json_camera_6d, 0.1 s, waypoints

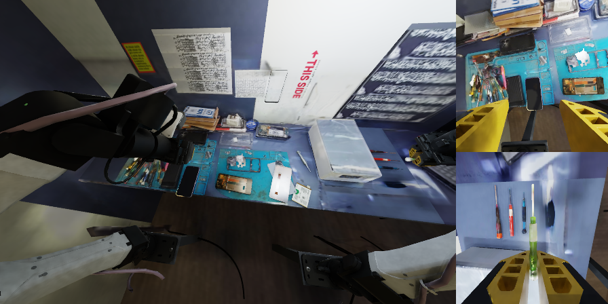R 637 24 429, 30 45 84, -11 89 -44, 6. L -157 -11 385, 7 4 100, 97 25 -8, 66. Camera 554, -5 -53 -85
{"right": {"position": [0.637, 0.024, 0.429], "rotation": [0.948, -0.042, -0.315, -0.108, 0.890, -0.443], "gripper": 0.006}, "left": {"position": [-0.157, -0.011, 0.385], "rotation": [0.248, -0.968, 0.024, 0.966, 0.246, -0.076], "gripper": 0.066}}

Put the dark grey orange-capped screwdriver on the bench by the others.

{"right": {"position": [0.660, 0.055, 0.472], "rotation": [0.950, -0.041, -0.310, -0.126, 0.858, -0.499], "gripper": 0.000}, "left": {"position": [-0.171, -0.015, 0.383], "rotation": [0.135, -0.985, 0.109, 0.990, 0.138, 0.020], "gripper": 0.068}}
